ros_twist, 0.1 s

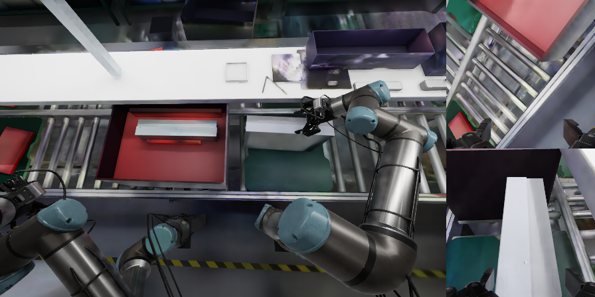R 505 -289 281, 3 58 -81, 100 -6 0, 88. L 170 637 454, 29 37 -89, -73 -51 -45, 88. Camera 152 -4 1039, 29 6 -95, 2 -100 -5

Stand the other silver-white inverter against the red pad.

right_twist: {linear: {x: -0.004, y: 0.018, z: -0.027}, angular: {x: 0.00, y: 0.00, z: 0.00}}
right_gripper: {position: 0.087}
left_twist: {linear: {x: 0.000, y: 0.000, z: 0.000}, angular: {x: 0.00, y: 0.00, z: 0.00}}
left_gripper: {position: 0.088}
